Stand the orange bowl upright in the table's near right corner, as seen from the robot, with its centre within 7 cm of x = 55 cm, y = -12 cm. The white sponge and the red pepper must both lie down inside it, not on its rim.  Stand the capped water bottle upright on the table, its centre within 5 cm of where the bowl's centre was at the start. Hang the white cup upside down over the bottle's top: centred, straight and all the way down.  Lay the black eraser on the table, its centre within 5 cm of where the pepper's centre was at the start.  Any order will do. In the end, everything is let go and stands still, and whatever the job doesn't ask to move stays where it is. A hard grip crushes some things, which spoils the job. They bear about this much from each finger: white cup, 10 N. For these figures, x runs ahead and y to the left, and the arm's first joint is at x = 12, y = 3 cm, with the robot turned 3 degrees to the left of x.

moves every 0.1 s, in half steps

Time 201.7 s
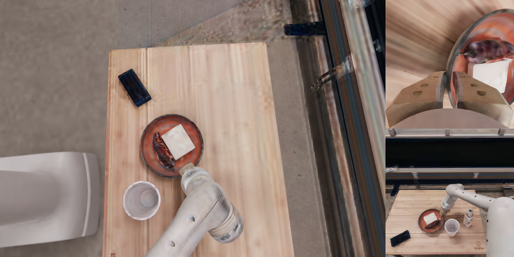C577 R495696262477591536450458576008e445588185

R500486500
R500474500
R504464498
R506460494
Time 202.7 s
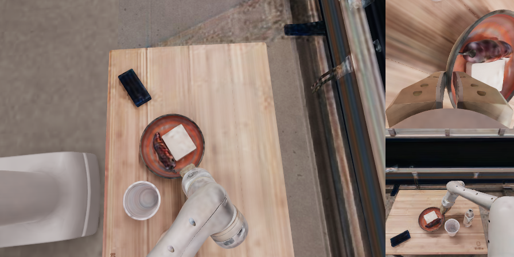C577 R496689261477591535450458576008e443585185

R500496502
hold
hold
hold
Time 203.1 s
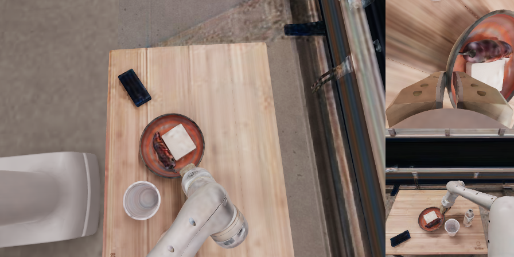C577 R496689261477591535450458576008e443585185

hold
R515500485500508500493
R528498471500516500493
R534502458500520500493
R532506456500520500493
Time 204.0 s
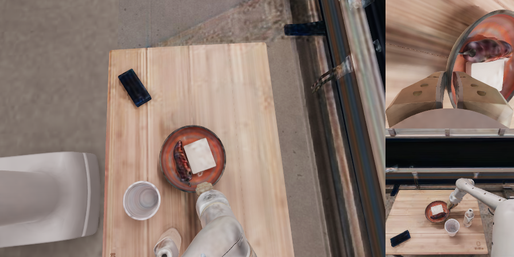C577 R508688248487591540469458585008e441587180

R534506458500522500493
R534506458498520502493
R536506458498520500493
R534506458500520500493
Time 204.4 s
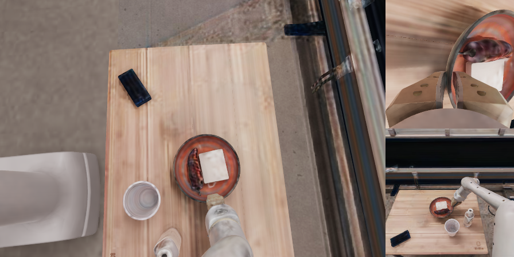C577 R516688240493591542482458589008e440588178

R534506458500520500493
R534508456500520500493
R532518460500516500493
R530528461500512500493
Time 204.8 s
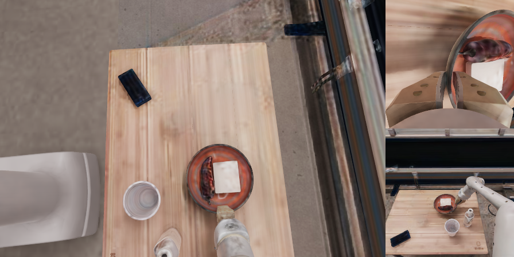C577 R523689232498590543493457590008e440591176

R517536477498506502493
R507538490
R500526502500500500528
R500512500500500500528
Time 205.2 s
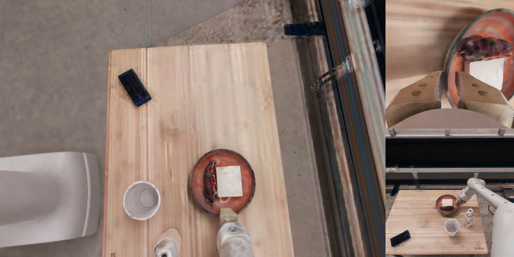C577 R525694230499590543495457590023e441594176

R498508498500500500519
R498508496
R496510496
R496510496
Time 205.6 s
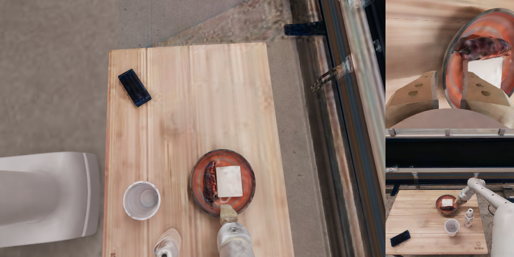C577 R525694231499590543495457590034e441594176

R496510496
R499490490
R499468486
R503454482498500500518
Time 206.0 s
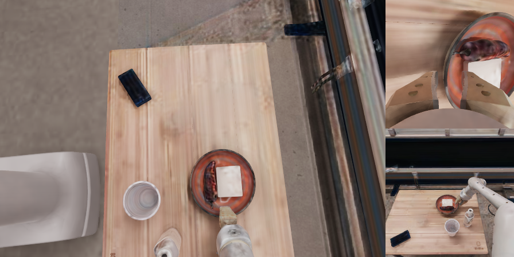C577 R524691229498591542495457590038e440593176

R505452482498500500518
R503460484500500500536
R503466486500500498528
R503470486500502498540
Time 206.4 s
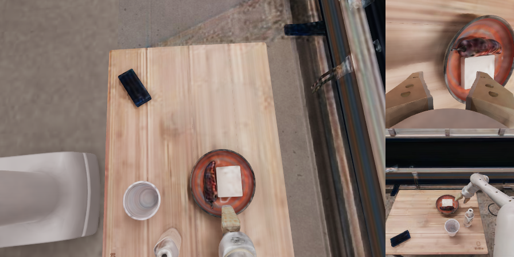C577 R525684226498591542494458590083e439589175

R501470486500500500529
R500480492500500500515
R502492496
hold
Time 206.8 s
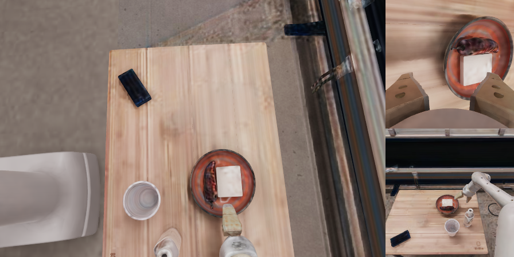C577 R524681225498591542494458590104e438588175

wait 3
R494498496500504504500e500498500
R475500481501514518500e498494498
R448500461502526534500e496490496
R431496446500536548500e494488494
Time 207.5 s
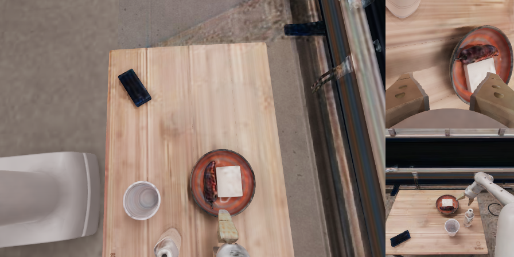C577 R517680220488589545516457589104e437586174

R421486438499542556500e494484494
R419472436499548560500e492480494
R419458436499550564500e490478493
R429448442499548560500e492480496
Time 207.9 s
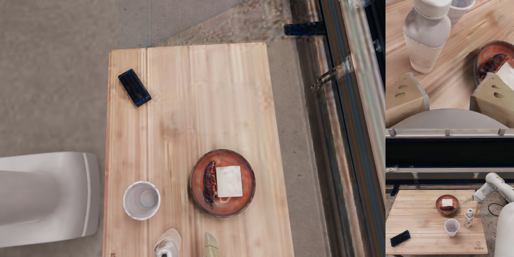C577 R500673208467577554563475574104e435582172

R443444449497542554500e492480498
R454444458500536546500e494484500
R470456468500526534500e496488500
R483474481499514520500e500494502
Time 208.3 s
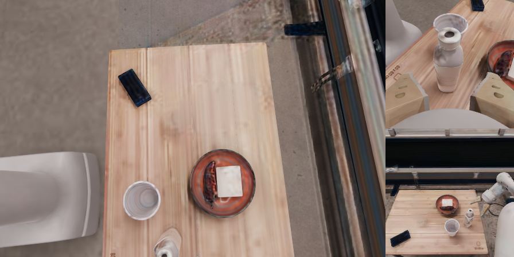C577 R491663200459565564583498556104e433579171

R494490496500506508500e502498502
hold
hold
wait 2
R493512514
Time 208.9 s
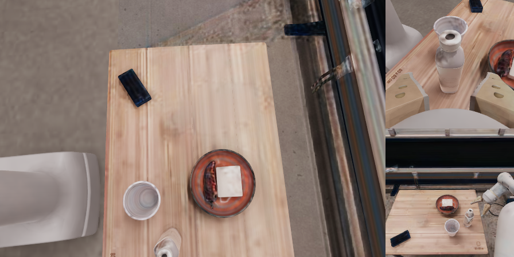C577 R490662200459565564584500554104e433579172

R487524525
R482530533
R480530533e503482516
R478530533e505482518
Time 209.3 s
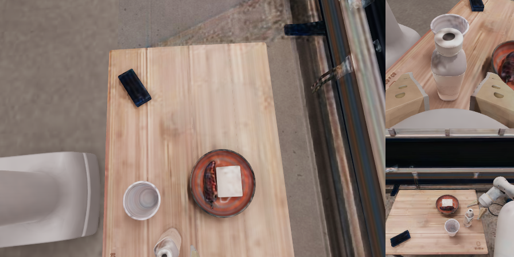C577 R487669206459564565584499554104e433577173

R478530533
R482526529
R485522525
R491512514500498500460
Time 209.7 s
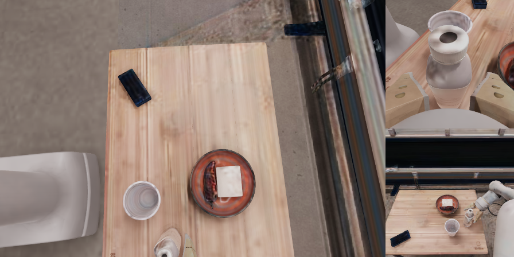C577 R483674211459565564584500554098e433575174

R498502506500498500460
R500498502500498498460
R500498500500500498464
R500500502500500500471
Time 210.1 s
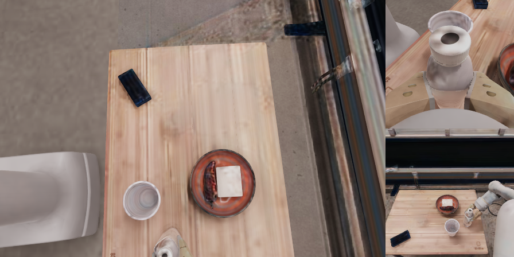C577 R483674212458565564584500555065e433575174

R500500500500500500471
R500500500500500500471
R502484502
R506468504
R513442513
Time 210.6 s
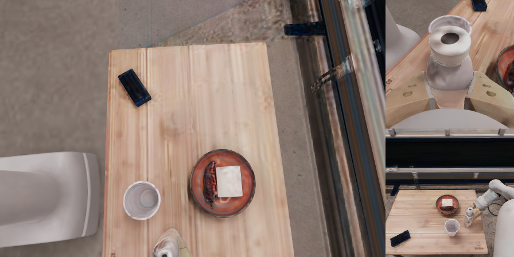C577 R484670212458564564584500555065e433573175

R521428521
R527418525e502458536
R529416528e506458542
R527418527
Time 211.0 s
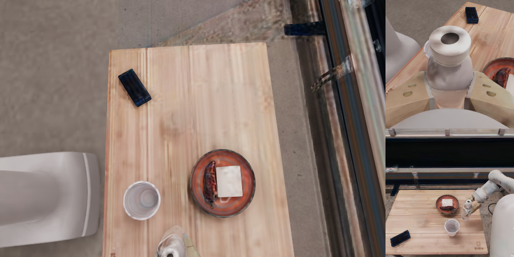C577 R488653217458564564584500555065e432565181

R527422527
R523436521
R519448517e506476534
R509472510e507482526
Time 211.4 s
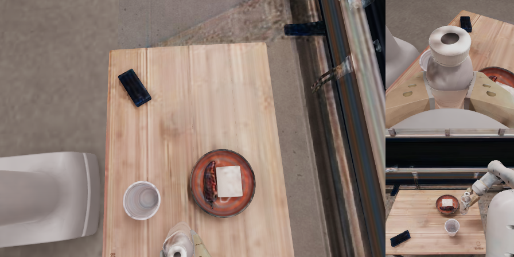C577 R492641221459564564584499555065e433561185

R502492504
hold
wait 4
R502512538500496500490e511502517
R503538632500484500490e537502560
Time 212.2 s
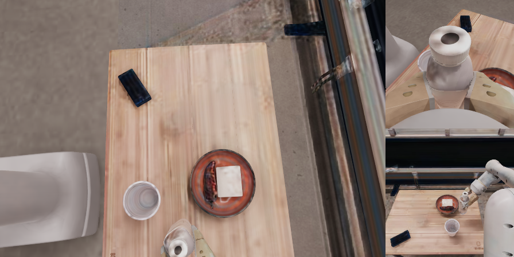C577 R493643227458565563583500556065e435560190

R488564738502472500490e562502609
R453576792502464502490e567502642
R426568767500464502490e555500639
R435544679500472502490e533500600
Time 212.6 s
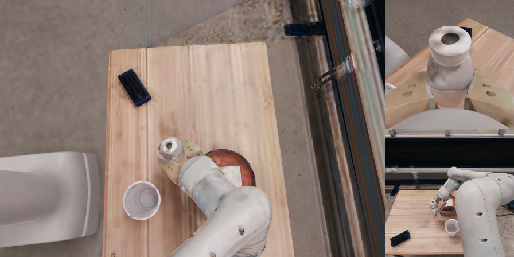C577 R484657277445565553569500572065e445560212

R468516576500488500490e514500545
R493502518
hold
hold
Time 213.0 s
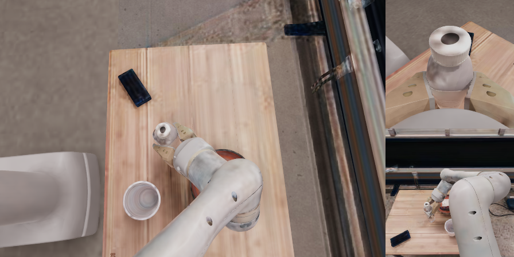C577 R482658283444565551567500575065e447560217

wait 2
R500522500
R498544500
R496558500
R496560500e523528523
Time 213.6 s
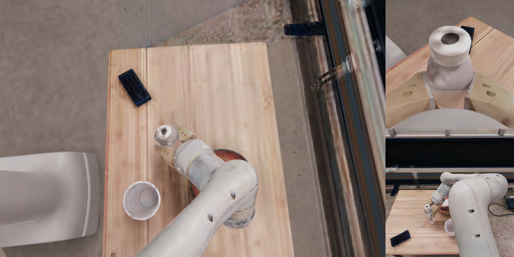C577 R482666283444565551567499574065e449563218

R498552500e521524525
R498546500
R498526500500498502534
R498510500500498502534
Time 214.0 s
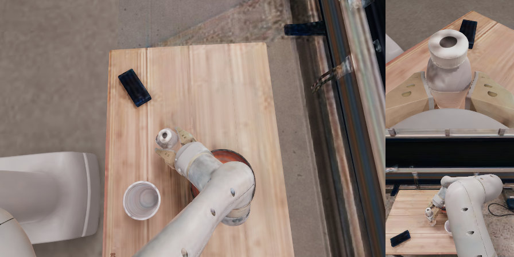C577 R481673283443565551566500575081e451567220

R502502500500500500527
R500502500500500500508
hold
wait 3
R512488491
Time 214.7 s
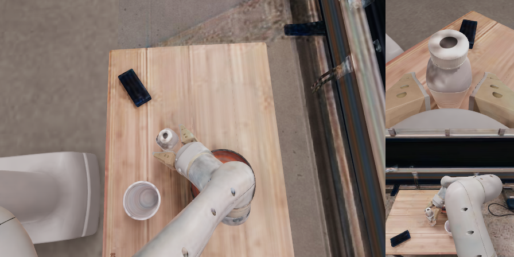C577 R481673282443565551566500575098e451567220

R523474479
R538456470500502500506
R544446462500502500506
R534446470500502498518
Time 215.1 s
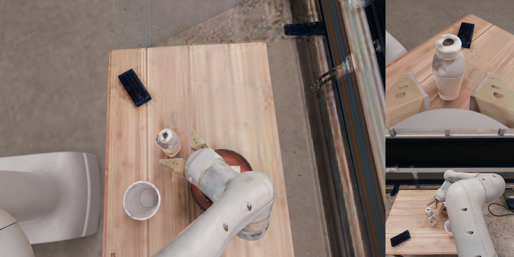C577 R488664277443565551566500575106e451566219

R519450481500502498515e490478507
R508466492500500500508e493482512
R502488500
hold
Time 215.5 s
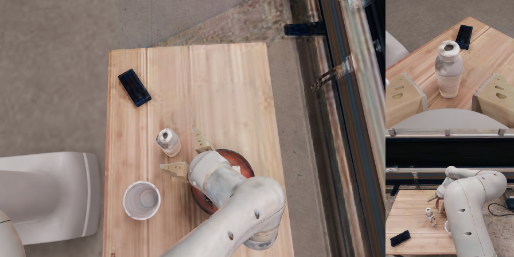C577 R490659275443565551567500575118e450564220

hold
hold
R497502486502502502500e499502488
R484510451509512510500e496512454
R467520408521524521500e489526409
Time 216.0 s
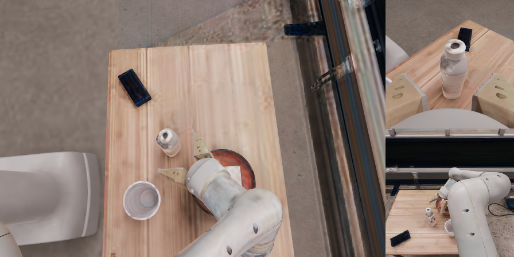C577 R488660270443559557570499571118e449565214

R451528369529536528500e479536371
R442526351537544530500e462544348
R436520347541550530500e444548337
R437516355541552526500e432548342
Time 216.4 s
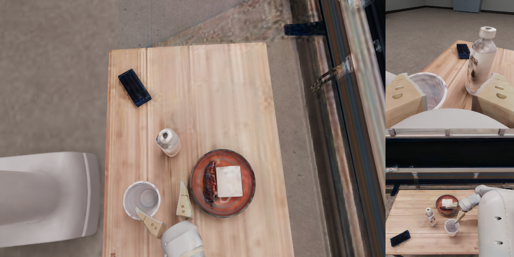C577 R476663243456529585589499546118e441573187

R442508373537550518500e425542362
R453504401529542512500e431532392
R471502438518526507500e453522434
R487502475508510504500e479512471
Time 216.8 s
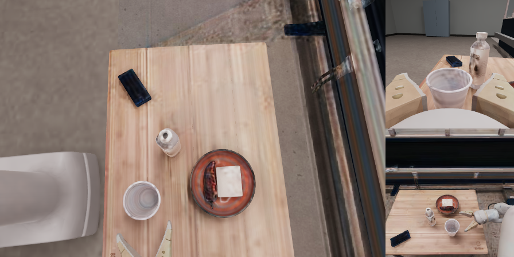C577 R469664226477510597597500523118e430579168

R496500496
hold
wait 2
R500518500
R500538500
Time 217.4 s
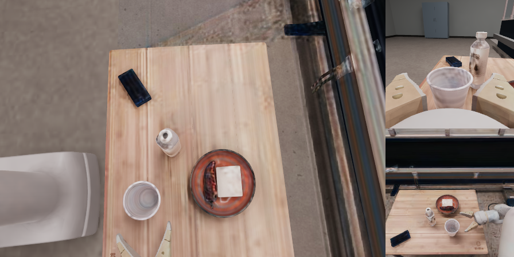C577 R469666226477509597597500523118e431582167

R500550500500500500496
R502552500
R502554502500500500495
R500554506
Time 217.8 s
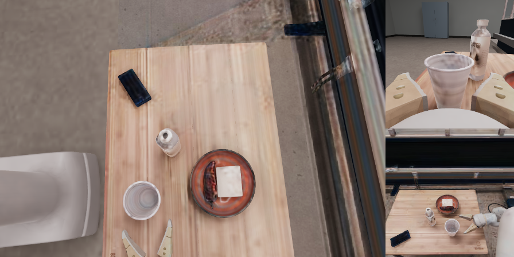C577 R469676226477509597597499523113e434589167

R497548520
R494542530
R490528542500498500495e506516502
R488520547500500500495e504508502
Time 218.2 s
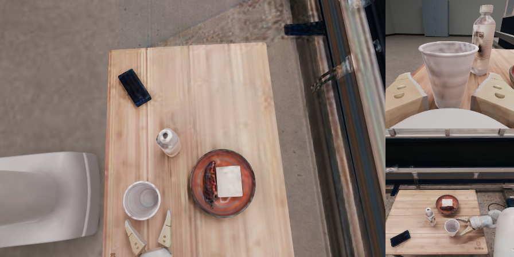C577 R468683232477509597597499523109e436594167

R488514547500500500495
R488512547
R492508544
R492506538
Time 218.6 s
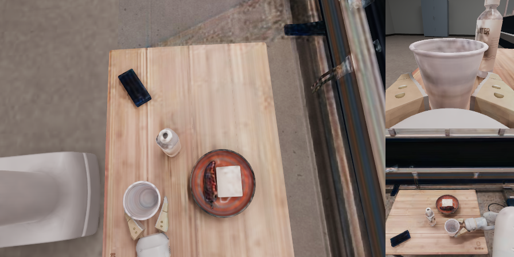C577 R466686241478509597597500523105e438595169

R495504522500500500495
R500500508500500500495
R502500502500500500495
R502500502500500500495
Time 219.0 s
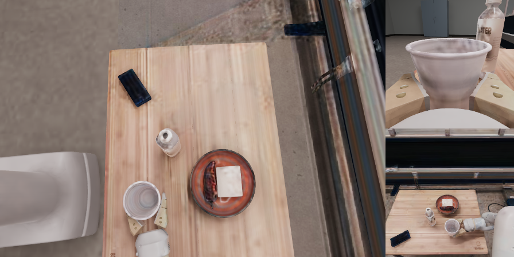C577 R465686243478509597597500523099e438595169

R500500500500500498495
R500500500500500498495
R500500500500500500495
hold
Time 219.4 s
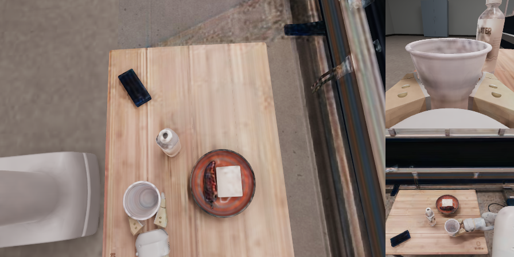C577 R465686243478509597597500523092e438595169

hold
hold
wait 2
R500500500500500500495
R500500500500500500495
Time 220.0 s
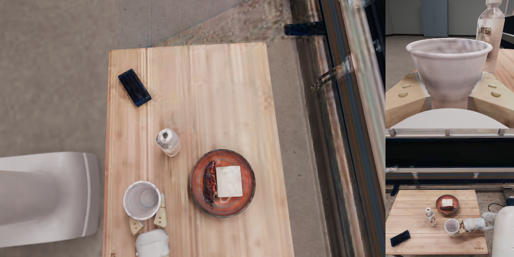C577 R465686243478509597597500523089e438595169

R500500500500500500495
hold
hold
hold
R500478500500500500508
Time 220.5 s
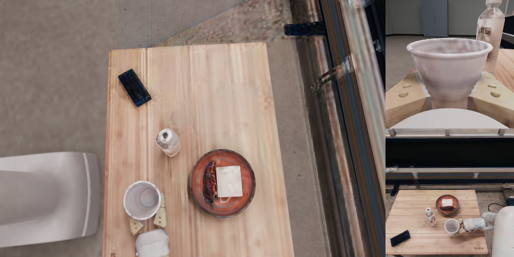C577 R465686243477509597597500523088e437594169

R500456500
R502422500
R502402500
R502388498503498482500
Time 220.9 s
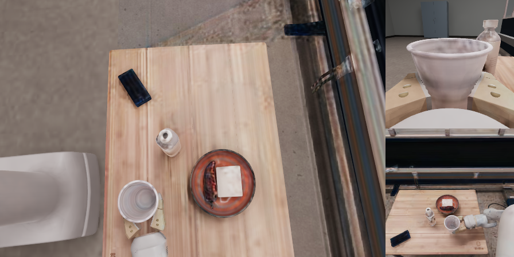C577 R465671243477509597597498523088e432582169

R502386498508496466500
R500384498510496460500
R500386498510498460500
R500388498508498460500
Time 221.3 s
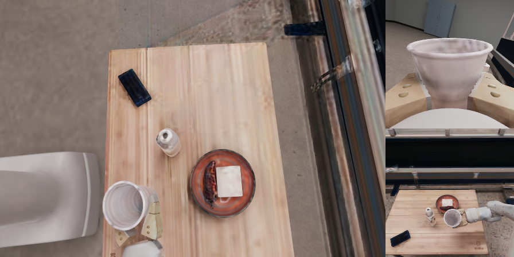C577 R466648243478509597592470524088e421569167

R498390498508496460500
R498408498510496462500
R500426498510498462500
R500460498515494433500
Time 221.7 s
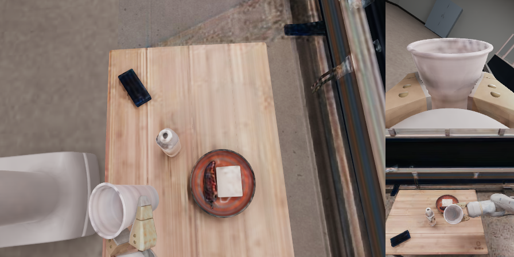C577 R465631243477509597576440524088e412562165

R500486498523492401500
R502498498525492397500
R500498498525492399500
R502496498527492399500
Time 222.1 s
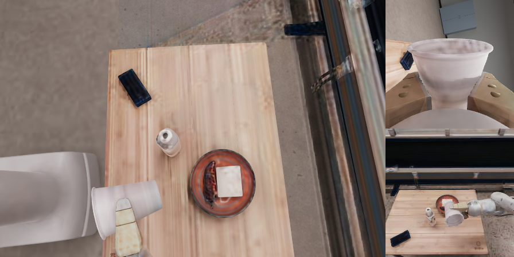C577 R465630243477510597508401512088e407568158

R502498496527492399500
R500500496527492397500
R500498498525492397500
R500496498525492399500
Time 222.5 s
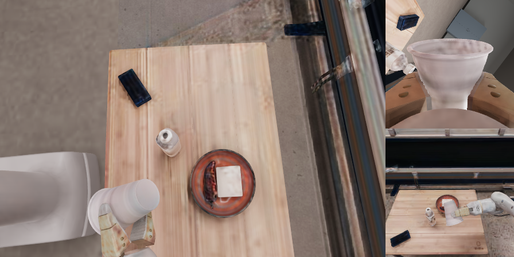C577 R464630243478510597434426492088e403577151

R502496498527490399500
R500498498527490399500
R500498498527492397500
R500496496517496443500
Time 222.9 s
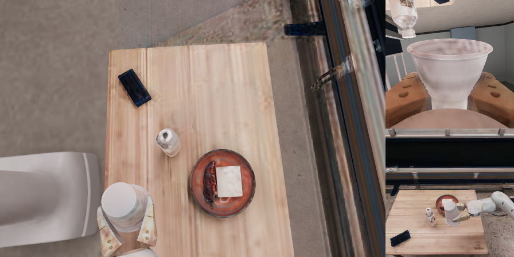C577 R464630243477509597403490478088e400586147

R500496496505500490500
hold
hold
hold
R500498506502498500500e506498504
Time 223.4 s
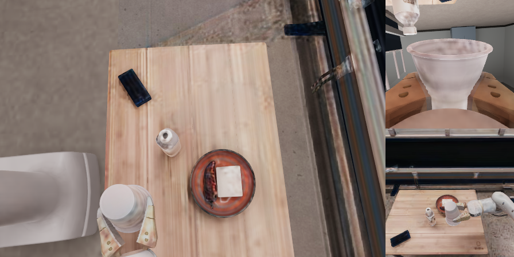C577 R464630242478508597403492478088e400586147

R501496522504496500500e525490515
R504496546508492502500e550478533
R509496567510490503500e574468550
R516496581510488503500e589462567
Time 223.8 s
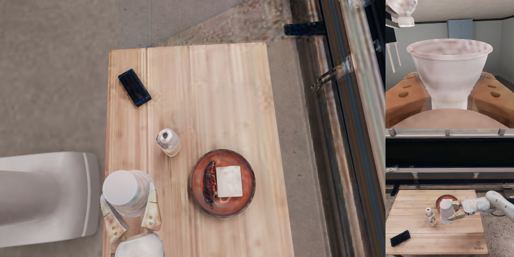C577 R466628251473500596404494474088e410582154

R523494591510490503500e594456581
R531492598510496501500e593452593
R537492596508500498500e585450598
R541492592504502498500e575454600
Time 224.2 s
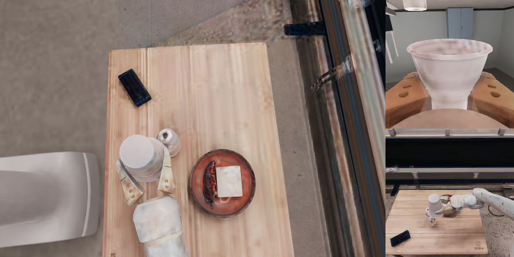C577 R473625269474492596404496473088e426573170

R542492586502504496500e563458595
R536490576502504494500e548464585
R527494557500504496500e535472566
R516496537500502496500e520482541
